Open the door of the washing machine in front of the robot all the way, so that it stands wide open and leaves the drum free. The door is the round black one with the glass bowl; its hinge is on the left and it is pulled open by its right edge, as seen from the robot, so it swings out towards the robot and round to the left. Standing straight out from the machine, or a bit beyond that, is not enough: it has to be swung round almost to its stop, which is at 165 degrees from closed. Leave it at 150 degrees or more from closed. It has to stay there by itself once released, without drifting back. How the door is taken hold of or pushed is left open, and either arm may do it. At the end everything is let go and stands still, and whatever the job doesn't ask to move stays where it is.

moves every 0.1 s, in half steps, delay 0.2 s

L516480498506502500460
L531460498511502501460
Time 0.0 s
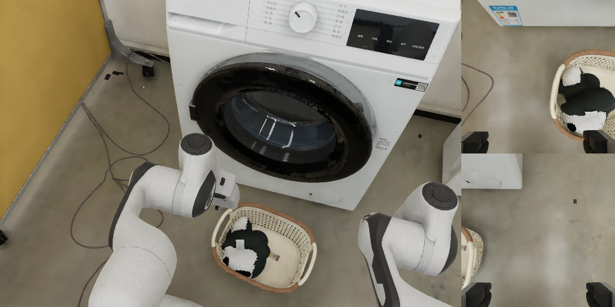C560 R601772346501600500597499476078e571687234 L477777373498600495597501476078e450686266

L557426496519506501460
L580398490527506501461
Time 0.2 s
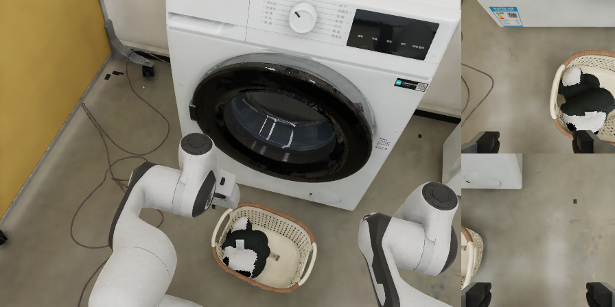C560 R601772346501600500597499476078e571687234 L478775374498600497597501475039e450687265

L595380482530506503482
L597374477532506502500
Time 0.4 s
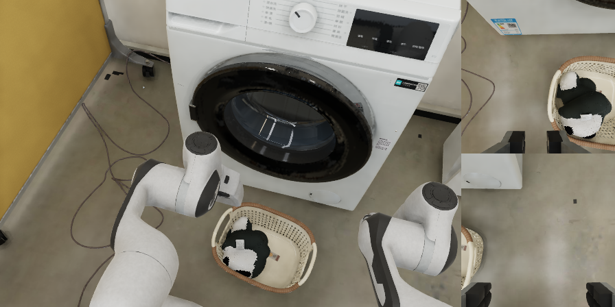C560 R601772346501600500597499476078e571687234 L483769376497600504596504473001e449688262

L595374478529506501500
L592376479529506501500
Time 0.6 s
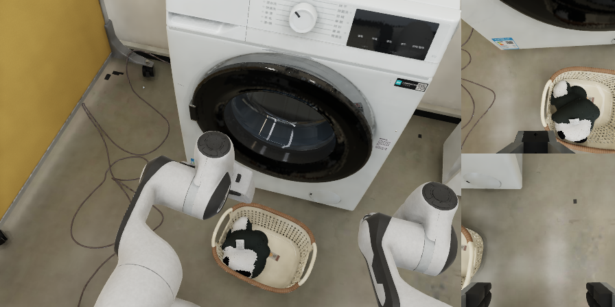C560 R601772346501600500597499476078e571687234 L490760375496599513596507471000e448690258

L591380483527506501500
L591380485525506502500
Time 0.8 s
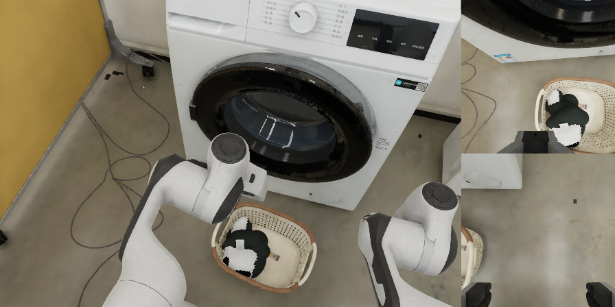C560 R601772346501600500597499476078e571687234 L497750375497597522595510470000e448692255

L592382489526506504500
L591382493526504504500
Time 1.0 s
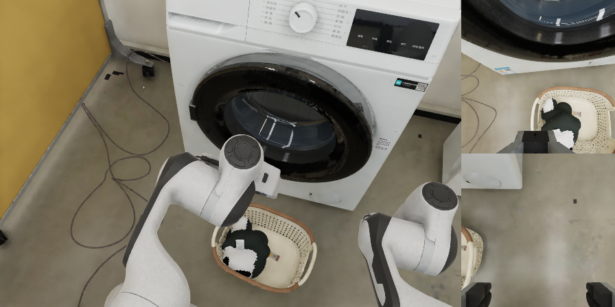C560 R601772346501600500597499476078e571687234 L504741374498595530594512469000e448693253

L590382498526504506500
L587382503527504508500
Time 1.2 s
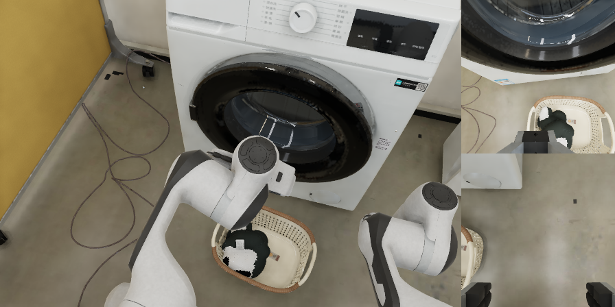C560 R601772346501600500597499476078e571687234 L512732374499593538594514468000e449693253

L589382508527504508500
L588382513525504508500
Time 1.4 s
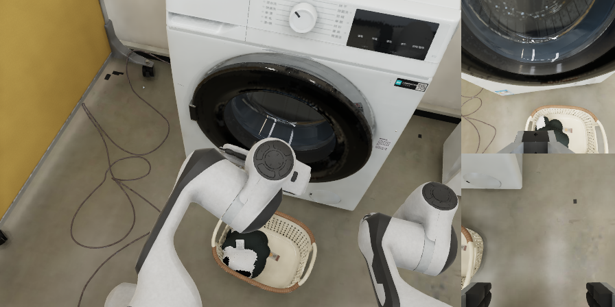C560 R601772346501600500597499476078e571687234 L518722373500589546593517467000e450693253

L587382519525502508500
L588382523527502508500
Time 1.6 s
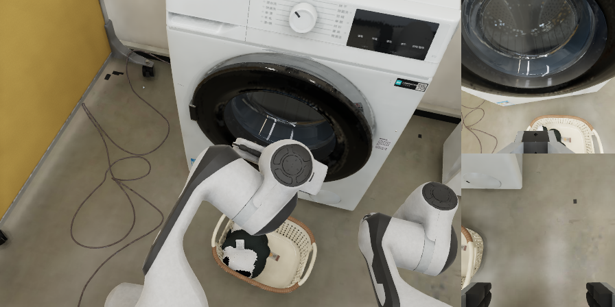C560 R601772346501600500597499476078e571687234 L525713373500585553592521466000e451692254

L589382525527502508500
L591382526527502508500
